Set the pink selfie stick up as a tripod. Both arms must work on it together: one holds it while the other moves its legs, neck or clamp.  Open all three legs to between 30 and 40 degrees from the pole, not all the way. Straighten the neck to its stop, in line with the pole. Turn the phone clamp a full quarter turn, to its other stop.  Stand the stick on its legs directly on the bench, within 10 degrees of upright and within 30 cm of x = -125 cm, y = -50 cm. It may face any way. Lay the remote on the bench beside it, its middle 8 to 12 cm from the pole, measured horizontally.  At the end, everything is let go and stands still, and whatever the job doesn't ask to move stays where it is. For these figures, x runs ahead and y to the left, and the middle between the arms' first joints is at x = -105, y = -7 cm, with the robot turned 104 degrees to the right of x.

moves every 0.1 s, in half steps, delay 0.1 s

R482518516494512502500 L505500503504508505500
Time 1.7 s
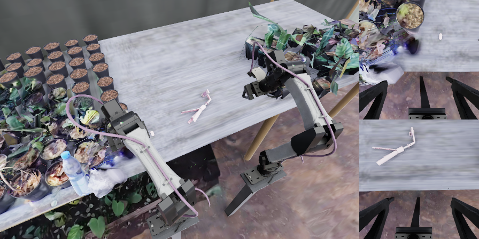C552 R584660415479588543591502541090 L449663354481590540590500543090

R465538530490524506500 L514498507508518509500
R462542535487526506500 L516498507509520511500
R460548542485532507500 L521492509512524514500
R459546548488538508500 L525488513513530515500
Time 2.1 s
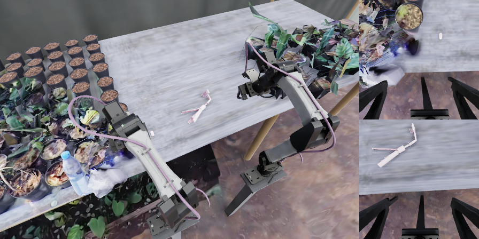C552 R578666418481591538594506533090 L450664354480588543592503538090

R463538540491534508500 L523490515513528512500
R461542544491538508500 L523490515513528512500
R458546546489542509500 L524490516515530514500
R463540543491536508500 L524490516513528512500
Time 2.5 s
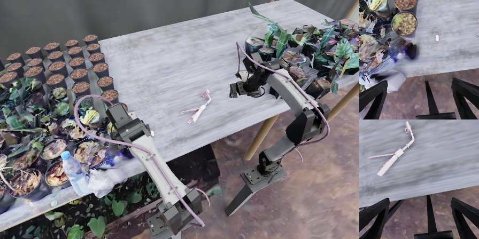C552 R571673424484593534598511518090 L452663355480585549596507528090

R460542545491538508500 L524490516515530514500
R457538548491540508500 L526488518516532515500
R460528542494534508500 L524490516513528512500
R457530548492536509500 L526488518515530514500
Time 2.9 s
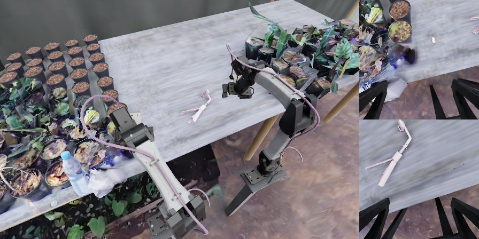C552 R565682430487595528599514501090 L455663356481581555598512516090

R455534549491538508500 L525488520516532515500
R458526544494534508500 L524490516513530512500
R454536542491536508500 L526488518515532514500
R454540542488538508500 L527486519516532515500
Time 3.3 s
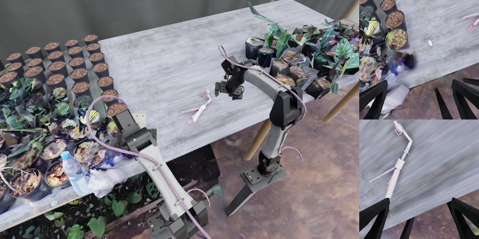C552 R558689435488596524597516484090 L457663358483577561598518506090

R459530541491534508500 L527490516515530514500
R456540541488534508500 L529488515515532514500
R453544538485536507500 L528486518517532514500
R456534532487532506500 L527488516516530513500
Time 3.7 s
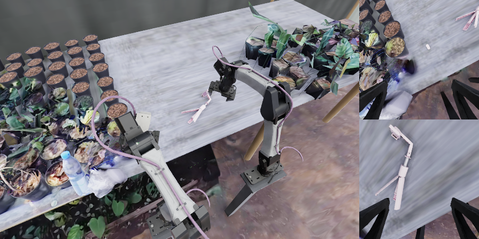C552 R552695443489597522593518467090 L460663359485573566597524494090

R455542528484532506500 L527488516516530513500
R460542518481532506500 L527486516515530514500
R460540521482532507500 L527488516515530514500
R474532507485522505500 L523488512511524509500
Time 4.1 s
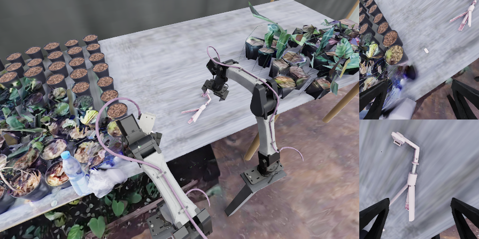C552 R545701450488598519586520453090 L462663361489569571594530485090

R479528500484520503500 L522488510512522508500
R480522501486516502500 L520488511511520506500
R475522505487516503500 L521490509511518506500
R482526500487514500500 L519490510510516505500
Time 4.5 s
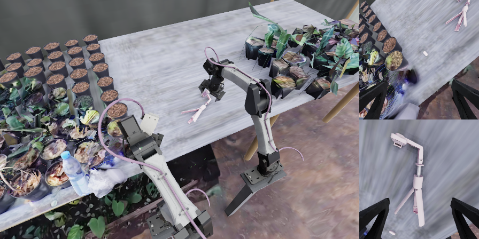C552 R541704453487598517581520445090 L464662361492567574592534479090

R486526493486512499500 L518492508510516505500
R486522493487510500500 L518490508508516503500
R486520496489508499500 L518492506508514503500
R488520495489508499500 L518490506508514503500
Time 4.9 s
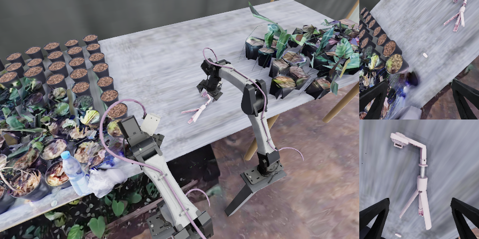C552 R539707454487598514577519440090 L465662362493566575590536476090

R488520495489508499500 L516492507508512503500
R492518488489506499500 L515492505507512502500
R495514485490504498500 L514492504507510502500
R498512486492502497500 L514492504506508500500
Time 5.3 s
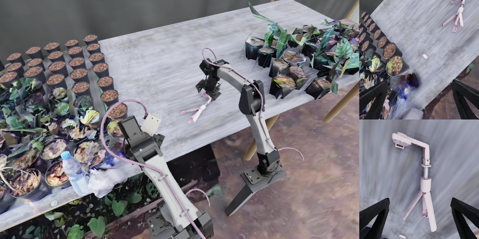C552 R538708455486598514575519437090 L465662362494565576589538474090

R497512487492500497500 L513492502506506500500
R498512489493500498500 L511494504504506499500
R498512489493500498500 L507496502
R498512489493500498500 L504500502
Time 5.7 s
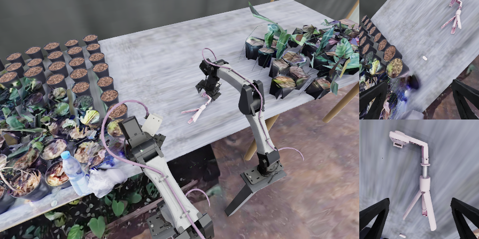C552 R538708455486598513575519436090 L466661363496563577588539473090

R499510490
R500506494
hold
R501496502
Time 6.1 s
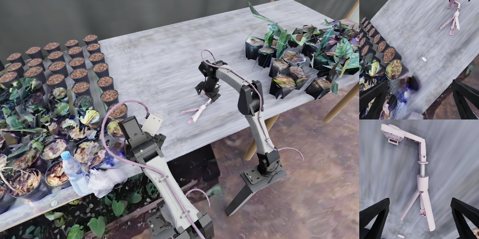C552 R538710453487599510575516436090 L467661363497563578588539472090

R500496503
R500496503
R500496503
hold
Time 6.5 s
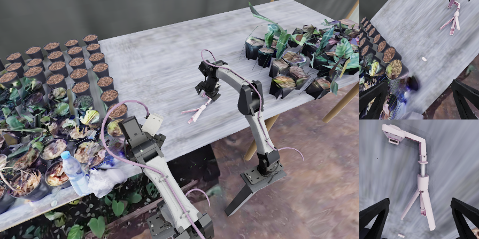C552 R537709453487599510575516436090 L467661363497563578588539472090

hold
hold
R497528497500500500460
R493554495500500500460
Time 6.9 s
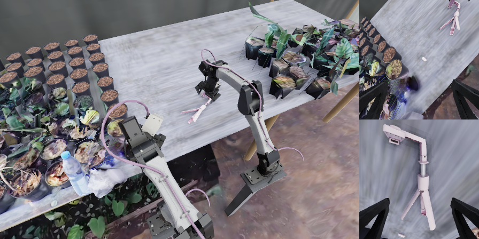C552 R537710453487599510575516436071 L467661363497563578588539472090

R489576491498500501479
R483566496
R478544505508498506500
R479532513511498506500
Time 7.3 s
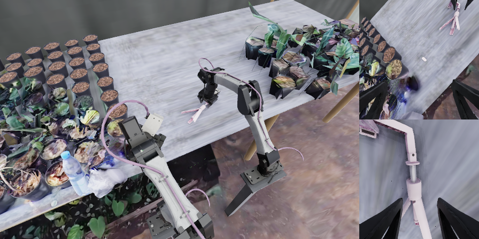C552 R538722450489599505575512435050 L467661363497563578588539472090

R483528514510500505500
R486528512507500505500
R491528508
R493526504
